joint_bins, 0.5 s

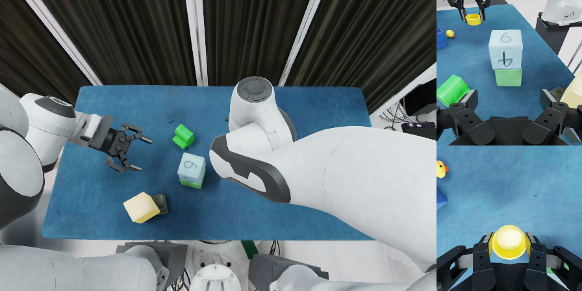R joints 19 1 11 -145 -1 147 83, 401 -23 135, 2 0 -100, -99 13 -2, 43. L joints 10 7 20 -145 -43 104 114, 334 274 141, -12 -81 -58, -99 14 0, 85. Camera 113 16 870, 36 4 -93, 11 -99 0

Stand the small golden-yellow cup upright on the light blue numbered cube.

140 121 141 136 132 113 150 9 128 128 128 128 128 128 128 254
